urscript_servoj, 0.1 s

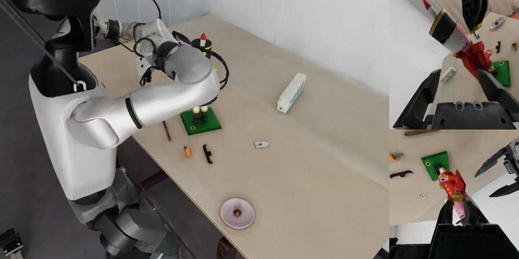R joints -112 -47 74 -30 -7 36 73, 286 23 211, 59 20 -78, 31 84 44, 19. L joints -83 75 -104 27 -49 -64 -24, 340 110 192, 38 -91 -16, -63 -12 -76, 69. Camera -66 -547 624, 40 61 -69, 83 -56 0
servoj([-1.9608, -0.8218, 1.2899, -0.5242, -0.1146, 0.6290, 1.2662]) # right
rq_move(195) # right
servoj([-1.4469, 1.3013, -1.8079, 0.4644, -0.8549, -1.1254, -0.4166]) # left
rq_move(35) # left

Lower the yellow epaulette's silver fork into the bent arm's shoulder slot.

servoj([-1.9638, -0.8290, 1.2891, -0.5044, -0.1266, 0.6256, 1.2584]) # right
rq_move(233) # right
rq_move(33) # left
